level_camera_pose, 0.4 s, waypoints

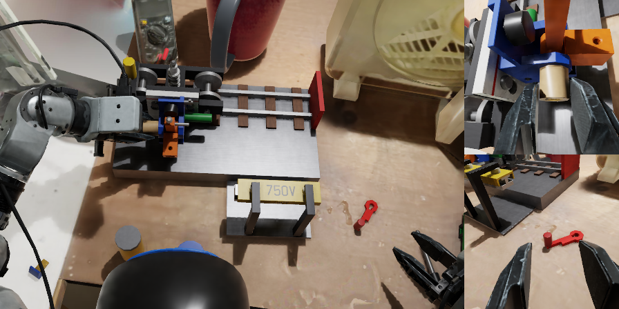R 322 643 198, -58 24 78, 81 11 57, 37. L -78 622 369, 76 60 26, 2 38 -93, 22. Camera 716, 8 88 47, 100 -9 0
R581661300442524578581511557037 L480655342576560526502538407022

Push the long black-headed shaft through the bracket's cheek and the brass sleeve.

R597668281483554583598502519038 L480655342576560526501538407000
